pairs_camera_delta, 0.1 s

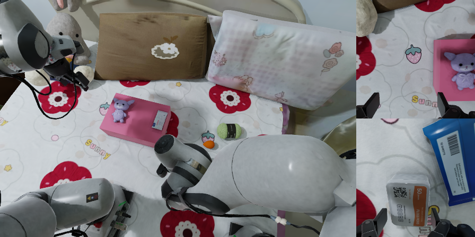R 65 284 782, 30 59 75, 46 -78 43, 71. L -414 -128 713, -1 41 91, 96 26 -11, 89. Camera 867, 0 -40 -92

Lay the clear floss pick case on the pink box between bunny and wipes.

R: position x=+7 y=+5 z=+10 rotation rx=+1.3 ry=+1.0 rz=-1.0 grip=+1 | L: grip=+1
